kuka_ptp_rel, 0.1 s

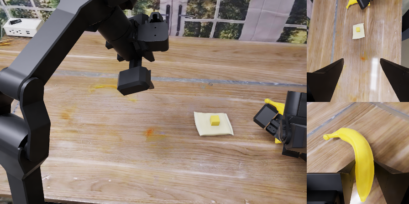R joints -9 95 41 5 12 29, 381 -344 32, 61 -30 -74, -60 -78 -18, 29. L joints -23 106 123 -85 17 62, 345 47 272, 20 -41 -89, -98 -7 -19, 74. Camera -122 -2 702, 66 6 -75, 9 -100 0

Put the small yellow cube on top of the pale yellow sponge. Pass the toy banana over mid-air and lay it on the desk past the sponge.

R: PTP_REL {A1 -0.01, A2 0.31, A3 -0.26, A4 0.57, A5 0.00, A6 -0.01}
R: GRIP(0.0)
L: GRIP(74.1)
